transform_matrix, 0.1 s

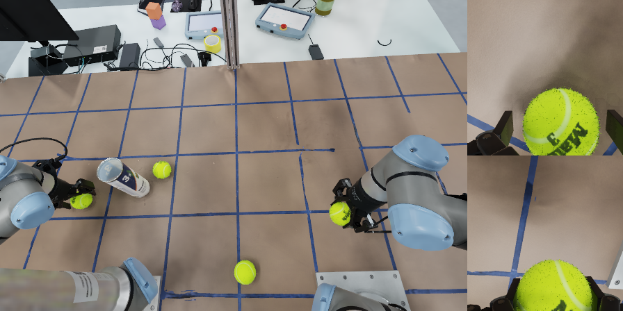R 282 -308 112, -20 15 -97, -96 -23 17, 64. L 375 563 26, 0 0 -100, 50 -86 0, 88. Camera 183 -28 784, 41 4 -91, -2 -100 -6
right matrix: 0.197 -0.959 -0.203 0.282 -0.962 -0.229 0.148 -0.308 -0.188 0.167 -0.968 0.112; gripper: 0.064
left matrix: 0.864 0.504 -0.003 0.375 0.504 -0.864 0.003 0.563 -0.001 -0.004 -1.000 0.026; gripper: 0.088

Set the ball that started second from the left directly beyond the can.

right matrix: 0.093 -0.985 -0.148 0.310 -0.985 -0.113 0.133 -0.190 -0.148 0.133 -0.980 0.114; gripper: 0.024
left matrix: 0.864 0.504 -0.003 0.375 0.504 -0.864 0.004 0.563 0.000 -0.005 -1.000 0.023; gripper: 0.047
